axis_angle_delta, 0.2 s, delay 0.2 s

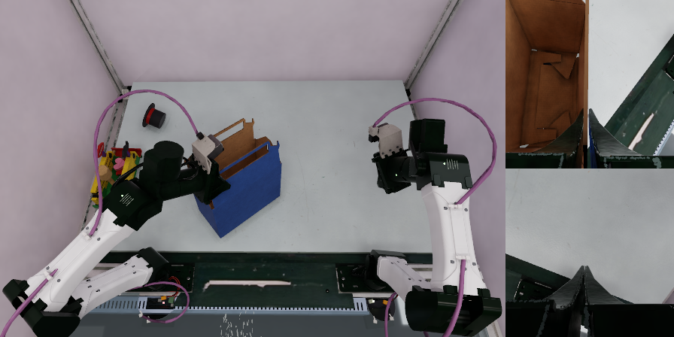R 206 -300 210, 48 20 -85, 41 -91 2, 0. L 183 96 251, 46 -75 -48, -75 -62 24, 2. Camera -163 11 941, 49 3 -87, 0 -100 -3

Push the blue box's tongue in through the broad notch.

right position: -0.9 -0.1 -0.7; rotation: -0.15 0.99 0.00 3.6
left position: -1.4 -1.6 -0.5; rotation: 0.29 -0.83 0.48 11.4; gripper: 0.0
